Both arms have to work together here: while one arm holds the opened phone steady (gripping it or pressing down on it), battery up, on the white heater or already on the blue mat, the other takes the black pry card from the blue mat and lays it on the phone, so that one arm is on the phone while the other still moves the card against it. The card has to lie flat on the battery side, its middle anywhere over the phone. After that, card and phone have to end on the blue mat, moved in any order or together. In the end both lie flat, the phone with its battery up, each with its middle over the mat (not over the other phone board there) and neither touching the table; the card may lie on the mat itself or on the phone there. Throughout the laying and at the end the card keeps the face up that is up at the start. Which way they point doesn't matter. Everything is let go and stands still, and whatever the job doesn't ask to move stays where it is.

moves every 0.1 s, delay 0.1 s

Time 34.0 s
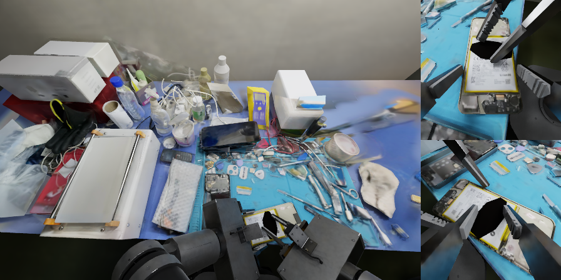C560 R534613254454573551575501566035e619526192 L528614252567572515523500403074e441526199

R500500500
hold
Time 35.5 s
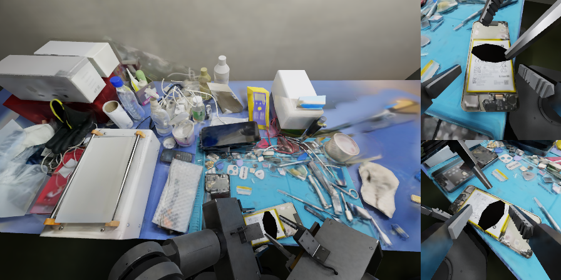C560 R535606251453572551575501567050e625522196 L528612252567572516523499403079e437528199

R513474487 L485477496
R515471486 L479472495e469518486
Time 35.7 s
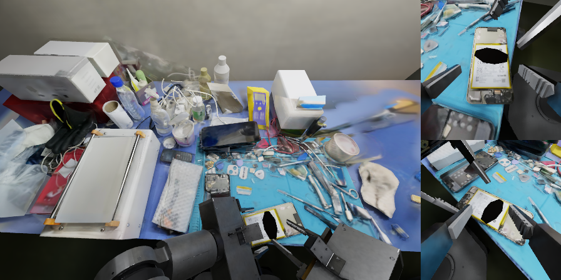C560 R538601248453572551574501567050e630520197 L526607251567572516523499403079e431531198

R510483493 L486486497e487513487
R504496500e505503497 L496499499
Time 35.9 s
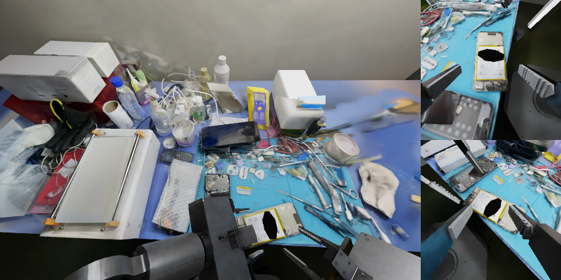C560 R540595246453572551574501567050e634518198 L522602250567572516523500403079e425534196

Re502505496
hold
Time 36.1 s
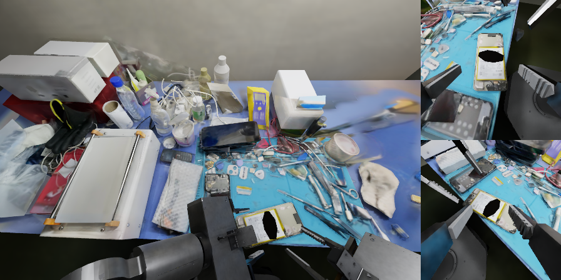C560 R541594246453572551574501567050e635518198 L522601250567572516523500403079e425534196

hold
hold
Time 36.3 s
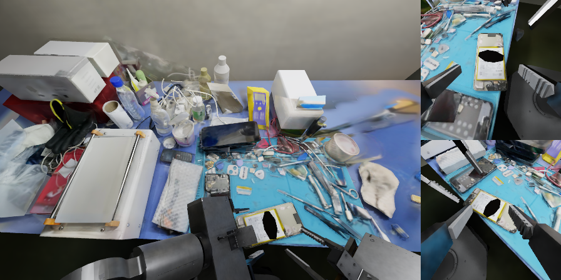C560 R541594245453572551574501567050e635519197 L522601250567572516523500403079e425534196

hold
hold
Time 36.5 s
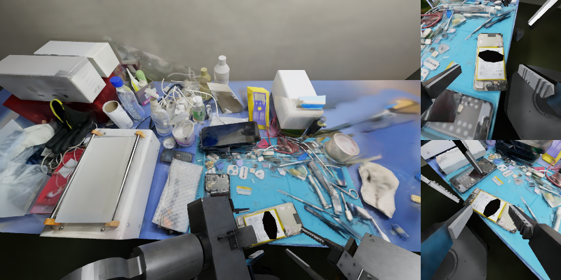C560 R541594245453572551574501567050e635519197 L522601250567572516523500403079e425534196

hold
hold
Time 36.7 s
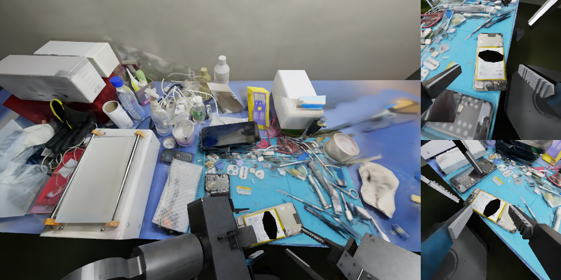C560 R541594245453572551574501567050e635519197 L522601250567572516523500403079e425534196

hold
hold
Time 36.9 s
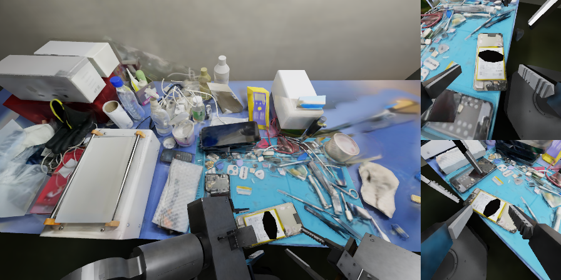C560 R541594245453572551574501567050e635519197 L522601250567572516523500403079e425534196

hold
hold
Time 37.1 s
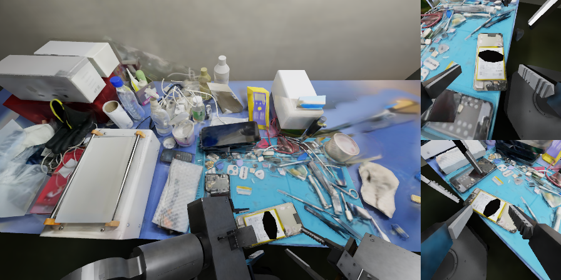C560 R541594245453572551574501567050e635519197 L522601250567572516523500403079e425534196

hold
hold
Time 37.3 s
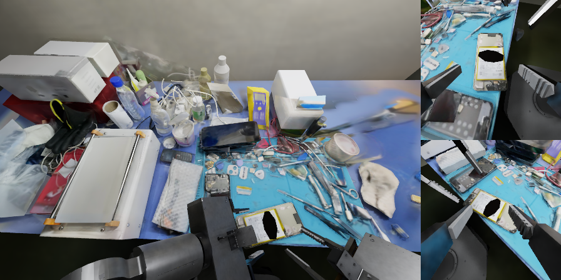C560 R541594245453572551574501567050e635519197 L522601250567572516523500403079e425534196

done
